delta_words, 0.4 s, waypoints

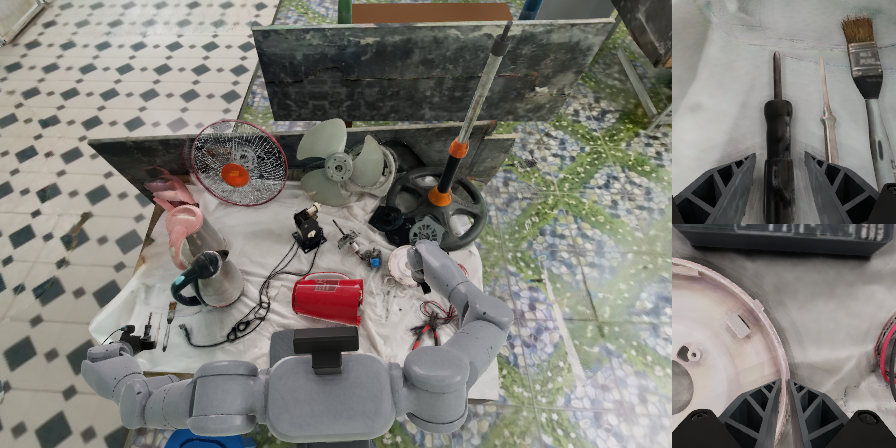R 286 1301 535, 11 99 2, 21 0 -98, 4. L -698 1314 339, -7 85 52, 100 7 3, 33. Camera 1329, -2 85 52, 100 2 0

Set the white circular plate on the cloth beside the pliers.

R left 3 up 3 near 11 tipaway 0 close 4 L up 14 tipaway 0 open 1
